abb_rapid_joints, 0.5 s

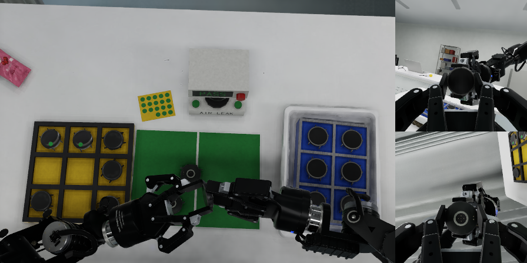R joints 40 -39 13 90 142 -34 -30, 292 -14 276, 15 99 -1, -22 3 -98, 46. L joints -22 29 -21 -84 -65 -48 29, 283 1 279, 34 -88 33, -94 -29 19, 46. Camera 155 0 1101, 28 2 -96, 7 -100 0
T_ROB_R: MoveAbsJ [39.8,-38.8,12.6,90.0,141.8,-33.8,-30.0], vmax, fine, tool0;
T_ROB_R: g_MoveTo 46.1;
T_ROB_L: MoveAbsJ [-21.7,29.2,-21.3,-84.3,-65.0,-47.8,28.7], vmax, fine, tool0;
T_ROB_L: g_MoveTo 46.1;

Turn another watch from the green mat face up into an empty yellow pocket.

T_ROB_R: MoveAbsJ [39.8,-38.6,12.5,89.6,141.5,-34.3,-30.3], vmax, fine, tool0;
T_ROB_R: g_MoveTo 64.2;
T_ROB_L: MoveAbsJ [-21.8,28.8,-21.3,-84.1,-65.8,-47.7,29.0], vmax, fine, tool0;
T_ROB_L: g_MoveTo 27.5;
